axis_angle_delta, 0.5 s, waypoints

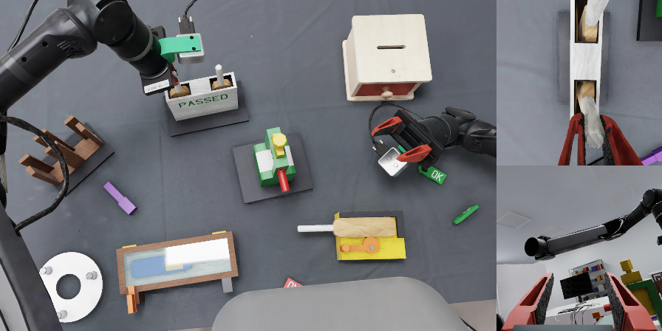R 377 -201 215, -24 80 56, 85 44 -27, 56. L 549 163 196, 1 -24 -97, -100 -8 1, 12. Camera 211 64 921, 22 -3 -98, -12 -99 0

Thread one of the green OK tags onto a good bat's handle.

right position: 0.0 0.0 0.0; rotation: -0.66 0.74 0.15 0.5; gripper: 5.6
left position: 0.0 0.2 0.4; rotation: -0.70 0.06 0.71 1.1; gripper: 3.2
